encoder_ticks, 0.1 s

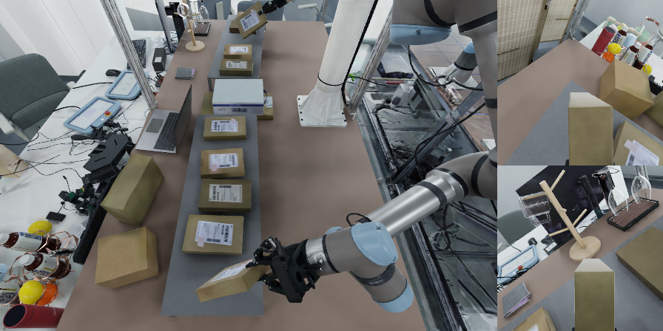R joints 5 -149 135 -41 38 132, 353 -594 288, 80 -13 -58, -44 -80 -42, 29. L joints -103 -62 -88 -170 -126 -62, 369 938 288, 73 6 -68, 43 -81 39, 32. Camera 376 1055 918, 2 -58 -81, -100 -3 0
2102,353,3586,1576,2484,3553,29,874,1340,1049,114,612,1342,32

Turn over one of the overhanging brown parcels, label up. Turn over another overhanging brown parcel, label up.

2095,391,3556,1560,2482,3978,0,923,1341,1082,56,652,917,0
